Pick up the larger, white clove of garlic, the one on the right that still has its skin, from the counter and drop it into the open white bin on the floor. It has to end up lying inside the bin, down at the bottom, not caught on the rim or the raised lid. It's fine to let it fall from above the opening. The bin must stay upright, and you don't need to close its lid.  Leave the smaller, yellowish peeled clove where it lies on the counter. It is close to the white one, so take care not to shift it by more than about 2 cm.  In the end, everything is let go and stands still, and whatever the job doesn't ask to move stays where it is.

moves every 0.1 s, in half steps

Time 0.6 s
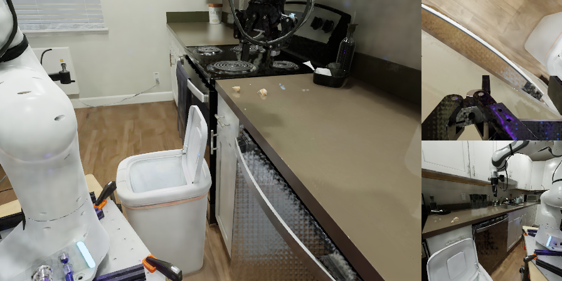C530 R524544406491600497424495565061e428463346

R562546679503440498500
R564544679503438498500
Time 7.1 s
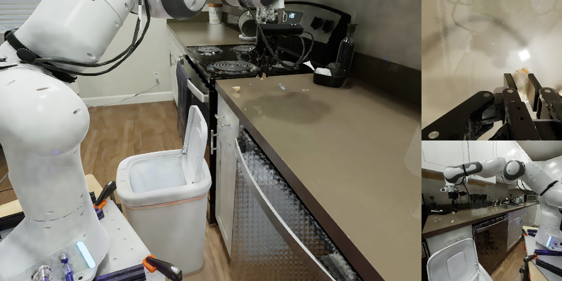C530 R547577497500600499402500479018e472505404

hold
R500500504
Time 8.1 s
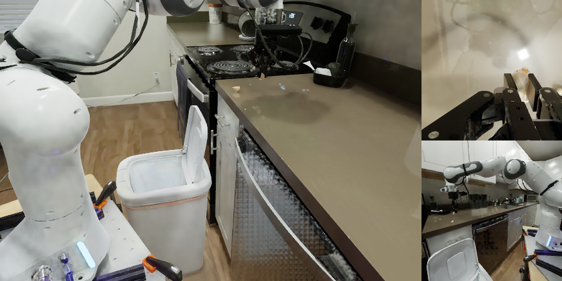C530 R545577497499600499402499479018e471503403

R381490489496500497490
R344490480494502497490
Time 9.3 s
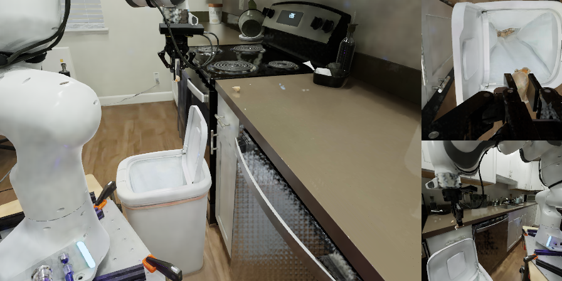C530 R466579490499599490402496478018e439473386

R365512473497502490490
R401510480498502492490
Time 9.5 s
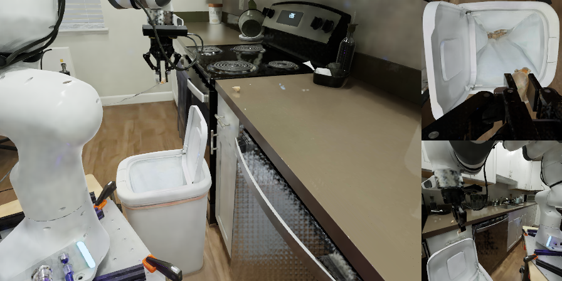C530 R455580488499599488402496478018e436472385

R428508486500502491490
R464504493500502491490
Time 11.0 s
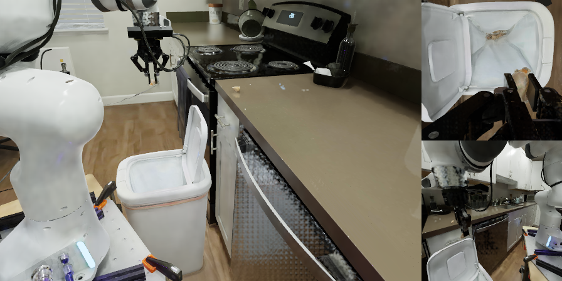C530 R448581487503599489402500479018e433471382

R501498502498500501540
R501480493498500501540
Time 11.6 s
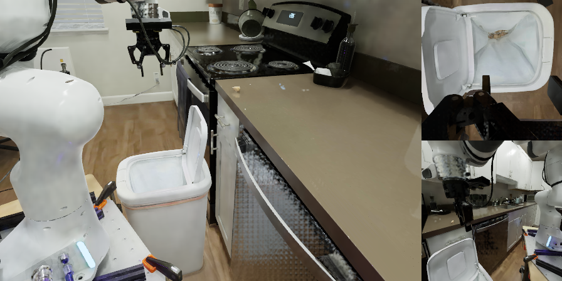C530 R448573485504599490402502480065e432469378

R489428460497500502527
R489456467496500505518
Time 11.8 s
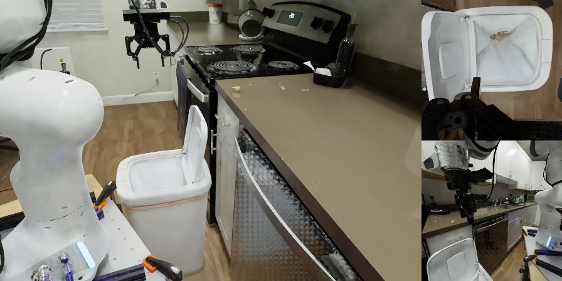C530 R448567483505599490402503480082e431467375

R488480475494500506509
R489496481495500507500
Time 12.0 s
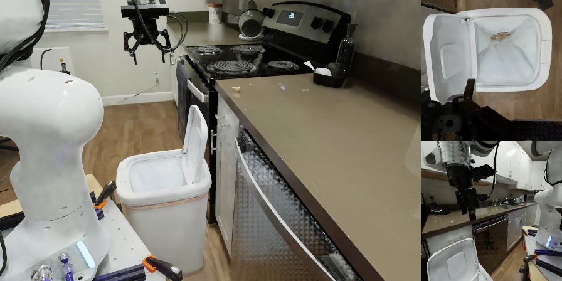C530 R448565482506599490402504480087e430467373

R490502487495500507500
R491502489495500507500
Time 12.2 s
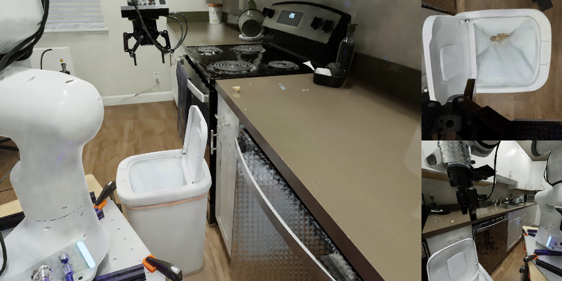C530 R448566482505599490402503480087e430467373

R491498492495498507500
R492498493497498506500
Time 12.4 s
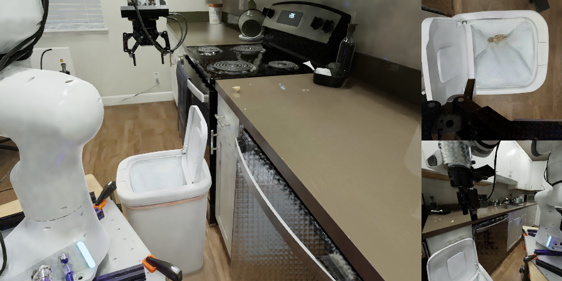C530 R447566481504599489402501480087e430467373

R494496497
R497496499
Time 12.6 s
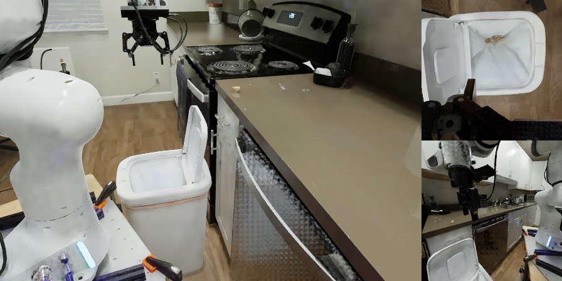C530 R447566480502599488402500480087e430467373

R500496500
R501496502
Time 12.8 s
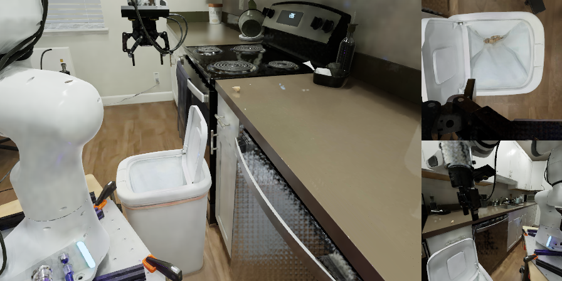C530 R447566480502599488402500480087e430467373

R502496503
R501498502
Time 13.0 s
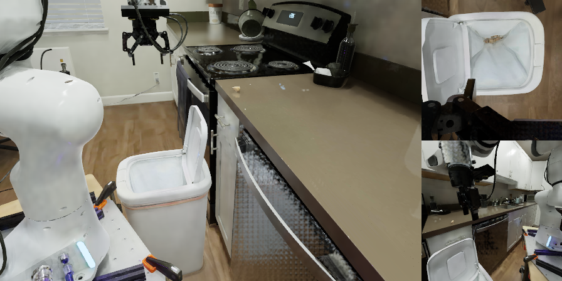C530 R447566480502599488402500479087e430467373

R501498502
hold
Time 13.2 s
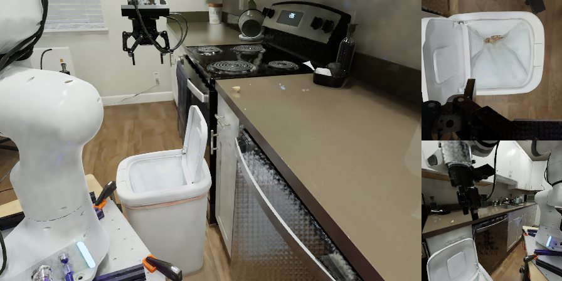C530 R447565481502599488402500479087e430467373

hold
hold
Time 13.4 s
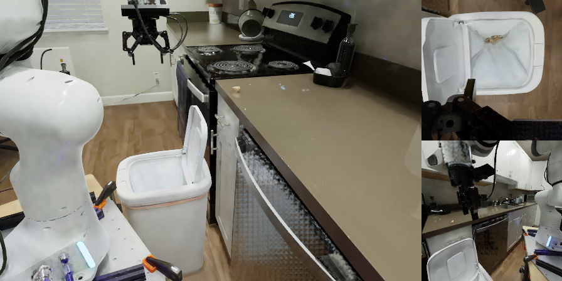C530 R447565481502599488402500479087e430467373

hold
hold
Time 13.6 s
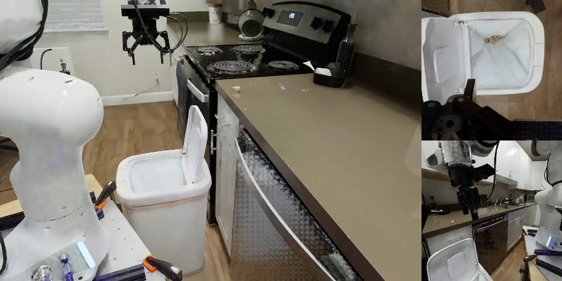C530 R447565481502599488402500479087e430467373

hold
hold
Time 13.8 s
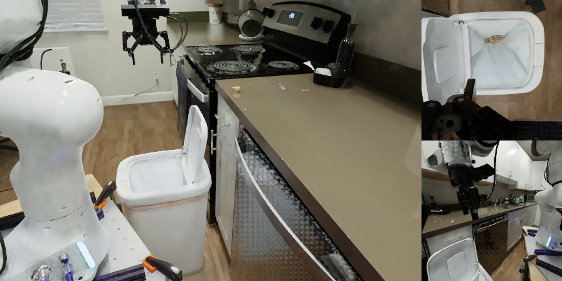C530 R447565481502599488402500479087e430467373

hold
hold
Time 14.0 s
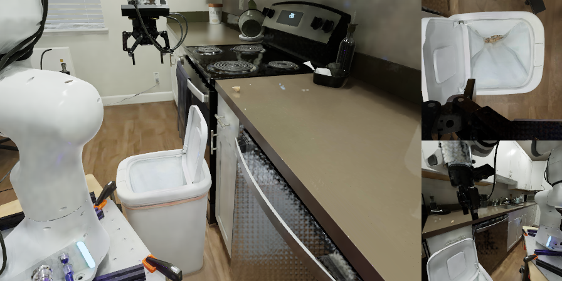C530 R447565481502599488402500479087e430467373

hold
hold
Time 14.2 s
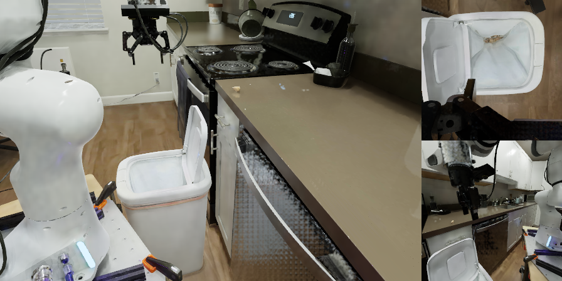C530 R447565481502599488402500479087e430467373

done
